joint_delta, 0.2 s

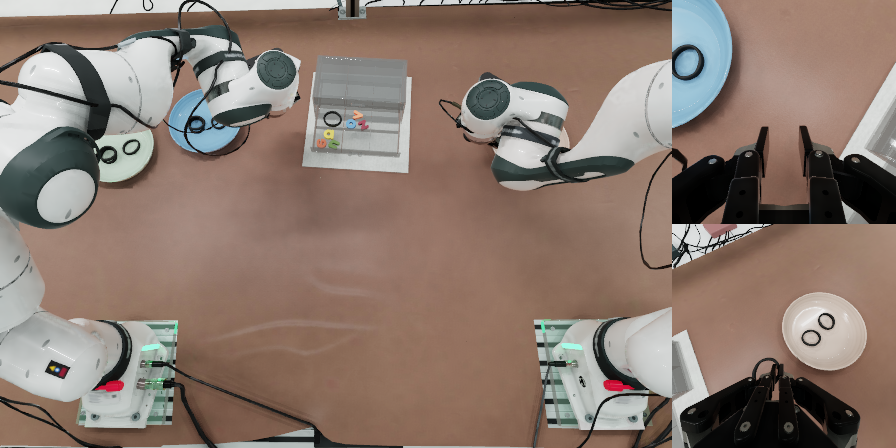R joints 20 15 8 -132 -51 148 109, 506 -309 86, 34 -26 -90, -62 -78 -1, 8. L joints -22 29 -11 -111 46 143 -95, 585 208 91, 37 19 -91, 45 -89 -1, 28. Camera -44 20 1046, 32 3 -95, 0 -100 -3

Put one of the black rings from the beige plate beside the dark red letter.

R522522528546544460472492 L512458532431526525444499
